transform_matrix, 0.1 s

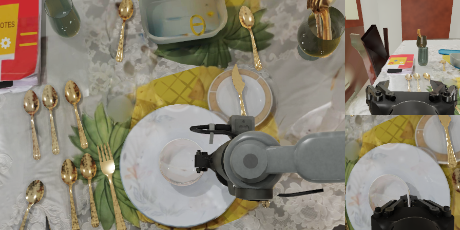R 330 -143 40, 23 16 -96, -26 -94 -22, 7. L 300 219 158, 95 -14 -27, -15 -99 -1, 89. Camera 155 -22 1174, 25 -8 -97, -29 -96 0
right matrix: 0.939 -0.258 0.229 0.330 -0.298 -0.940 0.164 -0.143 0.173 -0.223 -0.959 0.040; gripper: 0.007
left matrix: 0.263 -0.151 0.953 0.300 -0.048 -0.989 -0.143 0.219 0.964 -0.008 -0.267 0.158; gripper: 0.089

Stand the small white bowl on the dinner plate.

right matrix: 0.939 -0.257 0.231 0.330 -0.299 -0.939 0.172 -0.141 0.172 -0.231 -0.958 0.038; gripper: 0.026
